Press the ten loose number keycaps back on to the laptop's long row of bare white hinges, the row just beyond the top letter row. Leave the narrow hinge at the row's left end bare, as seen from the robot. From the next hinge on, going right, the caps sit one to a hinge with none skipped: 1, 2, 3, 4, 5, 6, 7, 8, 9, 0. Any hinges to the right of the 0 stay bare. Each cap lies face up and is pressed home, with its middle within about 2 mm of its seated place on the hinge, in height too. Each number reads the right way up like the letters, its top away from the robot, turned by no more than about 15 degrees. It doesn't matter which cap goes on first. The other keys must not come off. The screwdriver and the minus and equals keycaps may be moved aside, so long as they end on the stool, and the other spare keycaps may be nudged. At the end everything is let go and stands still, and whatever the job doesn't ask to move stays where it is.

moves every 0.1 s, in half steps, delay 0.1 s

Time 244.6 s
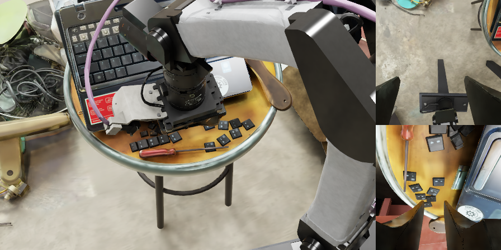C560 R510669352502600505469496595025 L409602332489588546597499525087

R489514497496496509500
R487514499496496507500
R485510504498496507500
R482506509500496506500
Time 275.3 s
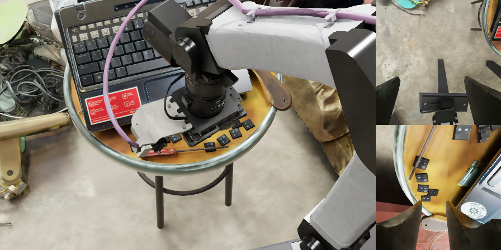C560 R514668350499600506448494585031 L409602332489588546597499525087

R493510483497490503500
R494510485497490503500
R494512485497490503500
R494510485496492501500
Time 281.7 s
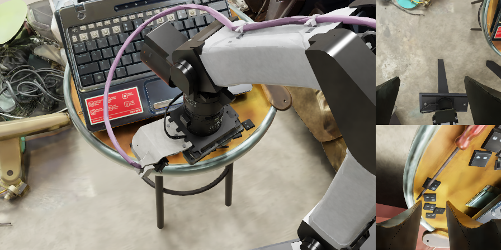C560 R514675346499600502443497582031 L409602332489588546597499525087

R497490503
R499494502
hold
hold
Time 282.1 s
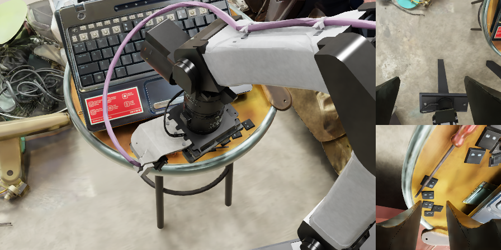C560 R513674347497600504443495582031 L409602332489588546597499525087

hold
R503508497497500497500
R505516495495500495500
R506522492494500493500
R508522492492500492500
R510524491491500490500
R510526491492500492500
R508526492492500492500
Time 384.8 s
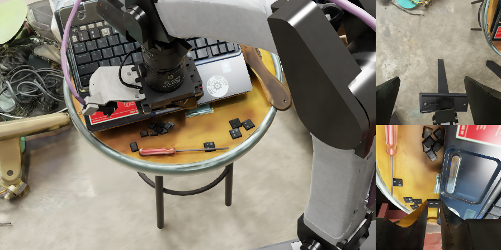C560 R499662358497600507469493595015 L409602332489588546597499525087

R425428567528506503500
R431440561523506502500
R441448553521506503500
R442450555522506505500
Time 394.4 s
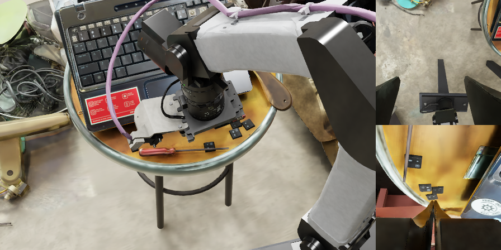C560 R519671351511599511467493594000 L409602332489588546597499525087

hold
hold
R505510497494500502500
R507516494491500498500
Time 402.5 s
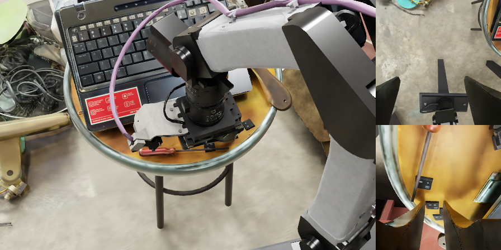C560 R517678348502600498467502595022 L409602332489588546597499525087

R503508495497500497489
R502508493495500497493
R502508493495500497495
R503508495498502499495
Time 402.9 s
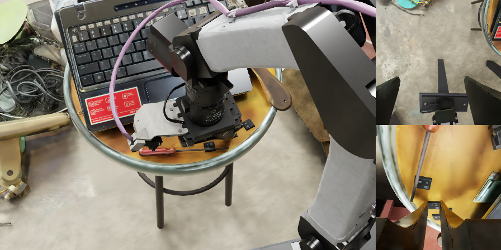C560 R517678348502600499467502594015 L409602332489588546597499525087

R501508496498502499495
R502508493495500497504
R502508493
R503508495
R503508495
R499500498500500500500
R499492502502500501500
R495482505505500505500
R492472510510500508500
R482434519515500509500
R474398527519502509500
R452384554525504510500
R436382579532506512500
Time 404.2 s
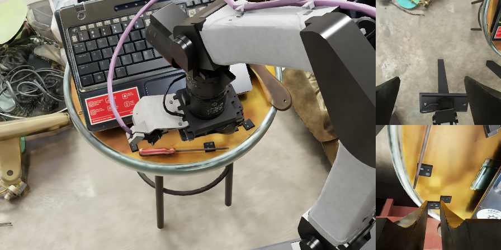C560 R516670350500600501467499595015 L409602332489588546597499525087

R431396584532506510500
R434410586529506507500
R440430578523506502500
R445440572521508501500
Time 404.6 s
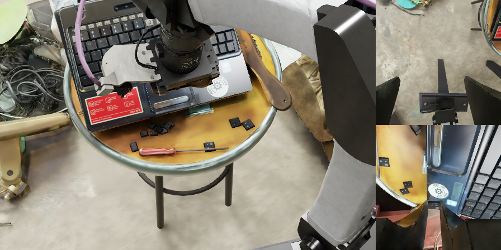C560 R505655363494599514469484594015 L409602332489588546597499525087

R452448562521508501500
R451452565521506503500
R449454565521506503500
R450456563519506503500
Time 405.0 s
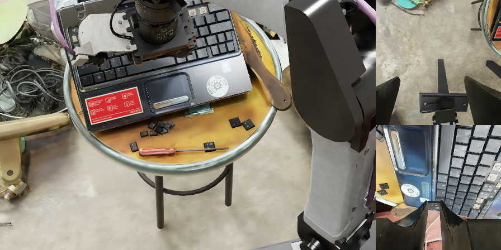C560 R496649375493597523471476593015 L409602332489588546597499525087

R450464561519506503500
R453470558519506501500
R456476555517506502500
R463478547515506502500
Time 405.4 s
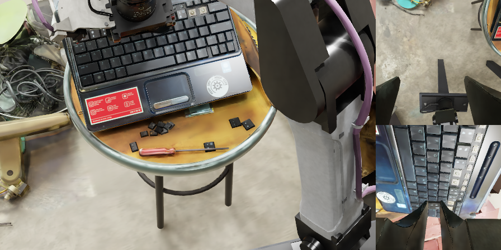C560 R488647384493595529473470591015 L409602332489588546597499525087

R470486535515506502500
R474492527515506502500
R477494523513504503500
R480496520511504501500
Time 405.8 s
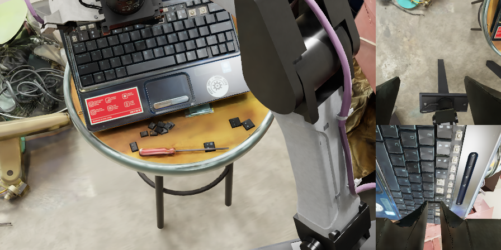C560 R485649388493594533474466590015 L409602332489588546597499525087

R482494519511504503500
R482490517511504503500
R487492512509504502500
R489498507506504500500
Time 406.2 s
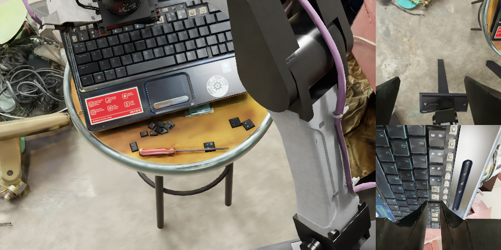C560 R484650389492594535474465590015 L409602332489588546597499525087

R487500507507504502500
R489496505507504502500
R492496502506502500500
R496496499
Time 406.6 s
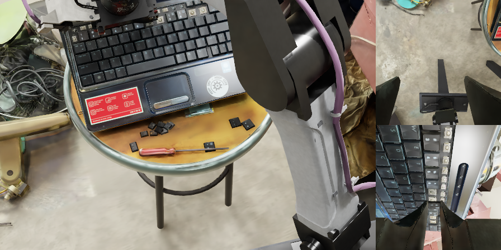C560 R483651391491593536475463589015 L409602332489588546597499525087

R497498497
R497498497
R497496497
R498494499
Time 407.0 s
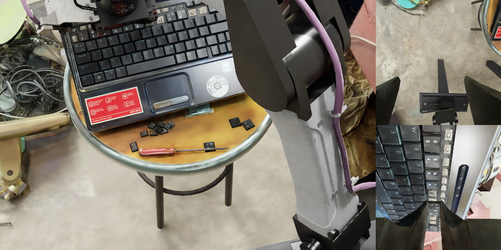C560 R483651390492593536475463589015 L409602332489588546597499525087

R500496500
R502496499
R500496500
R500494500
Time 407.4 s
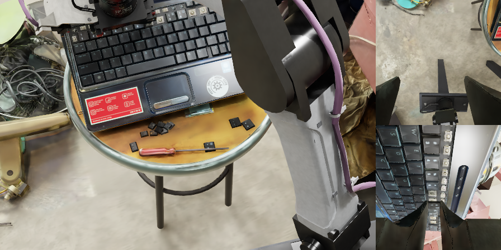C560 R483651390493592538475462589015 L409602332489588546597499525087

R498494501
R498494501
R498494501
R498494501
R498494501
R498494501
R498494501
R498494501
R500494500
R500494500
R498494501
R498496501
R498496501
R500496500
R500502500500500500500
R500510500498500499500
R500518500497500497500
R500524500495500495500
R500526500495500495500
R500526500495500495500
R500526500495500495500
R500528500495500495500
R501536502493500496500
R502542501492502494500
R502544501492502494500
R504540501493502496500
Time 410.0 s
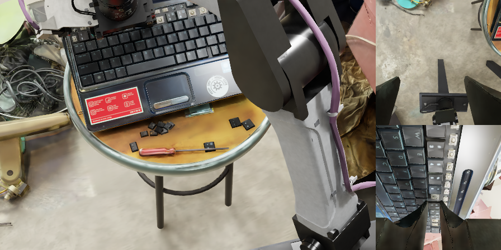C560 R483653390494593536475463590015 L409602332489588546597499525087

R504544501493502496500
R506548500493502496500
R508552500490502494500
R510548497490502494500
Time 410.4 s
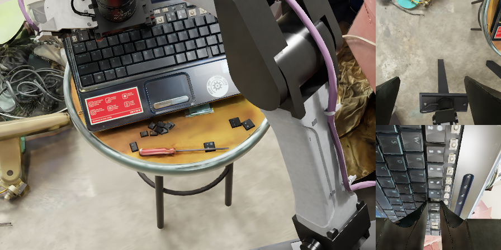C560 R483654390494593536475463590015 L409602332489588546597499525087

R510546497490502494500
R510546497492502494500
R510546497492502494500
R510546497492502494500
R512546497490502494500
R509542496490500494500
R508534492490500494500
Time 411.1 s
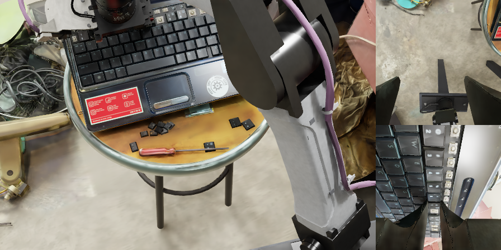C560 R482655391494593537475463589015 L409602332489588546597499525087

R508534492491500496500
R503516497495500497517
R500498500500500500517
R498498501500500500512
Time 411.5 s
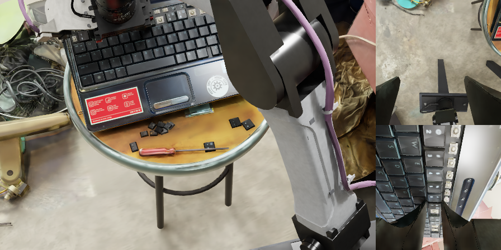C560 R483656391495593536475464590024 L409602332489588546597499525087

R496496507
R496482507505498505500
R496468509508498506500
R496442509513498511500
R494416510519498516500
R508418481510500516500
R522424451502500514500
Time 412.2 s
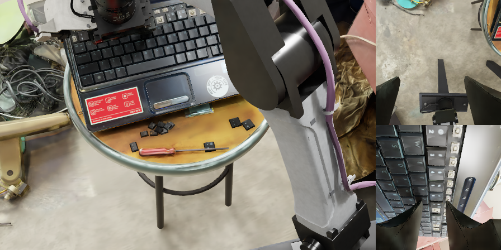C560 R482653390493593537476462589030 L409602332489588546597499525087

R533446429492502510500
R539474421487504507500
R536492418486504508500
R536498416484502508500
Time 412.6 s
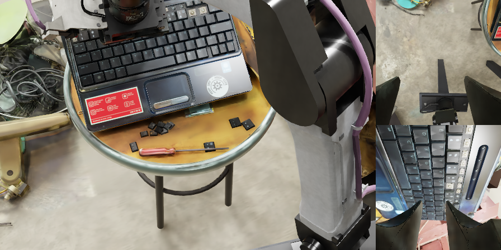C560 R488648381492594534479465591030 L409602332489588546597499525087

R533500415484502510500
R532502417484502510500
R530506418484502510500
R529514420484502510470
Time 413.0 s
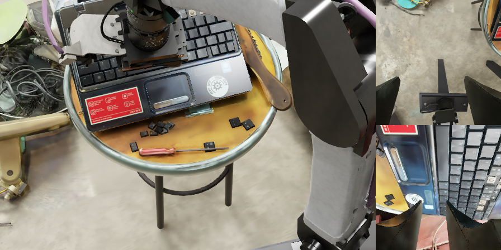C560 R495652369491597524481474595030 L409602332489588546597499525087

R529520422484502510470
R526522427484502510486
R523530432484502510500
R517532440487502512500
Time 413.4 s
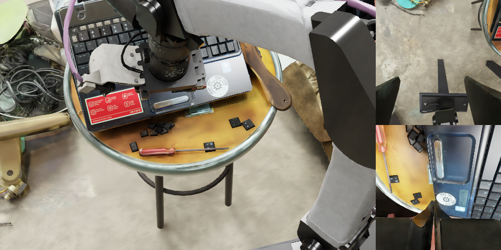C560 R502658356491599514483484597000 L409602332489588546597499525087

R513530449488502509500
R510522458490502509500
R504508474494500510500
R501506481496500509500
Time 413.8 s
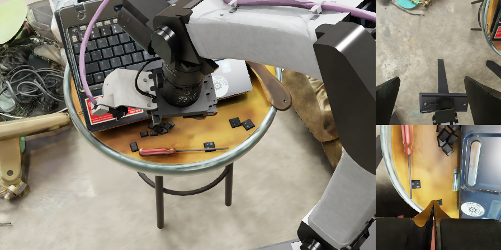C560 R505665349490599507485492599000 L409602332489588546597499525087

R498506486498500509500
R501510487498500509500
R501508489498502507500
R501506489498500507500
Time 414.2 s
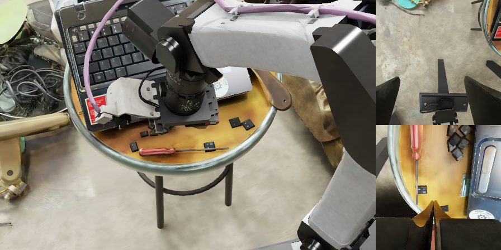C560 R506669347489599504485494599000 L409602332489588546597499525087

R498502492498500507500
R500506494
R499508496
R501510496
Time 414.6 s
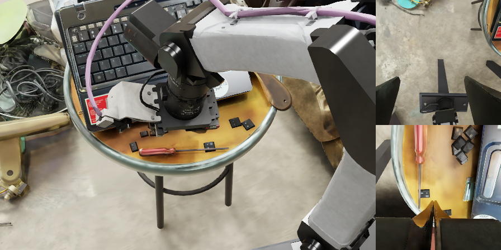C560 R506670346487599504485495599000 L409602332489588546597499525087

R501506496
R503502495
R503500497
hold
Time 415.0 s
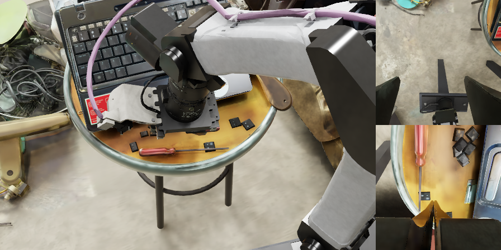C560 R506671346487599504485495599000 L409602332489588546597499525087

hold
hold
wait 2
R498496501
R498496501
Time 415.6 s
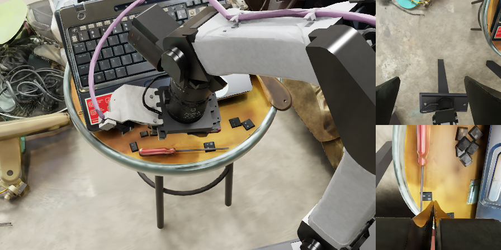C560 R506672345486599502486496599000 L409602332489588546597499525087

R498496501
R501506498498500499500
R503514495495500495500
R505520495494502493500
R506526492492502492500
R504526493492502492500
R506524492492500492500
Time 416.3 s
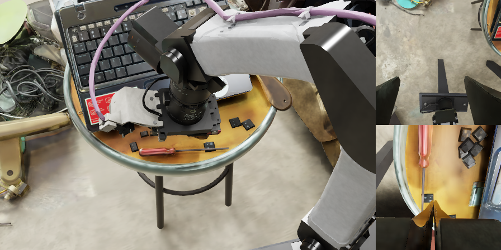C560 R506673345488599501486498599000 L409602332489588546597499525087

R506524492492500492500
R505524495492502492500
R505520495494500493500
R503516495494500493500
